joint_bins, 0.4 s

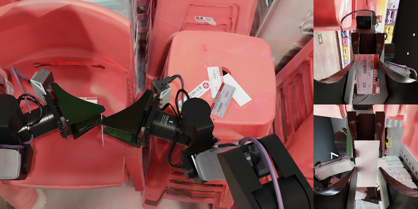R joints 21 117 47 66 -49 88, 356 48 168, 34 94 -4, -3 -3 -100, 36. L joints -2 115 43 67 61 -88, 385 73 166, 46 -89 -4, 5 -2 100, 36. Camera 2 -1 928, 47 -6 -88, -3 -100 6

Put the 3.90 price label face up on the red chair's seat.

128 128 127 128 128 128 183 128 128 128 128 128 128 87
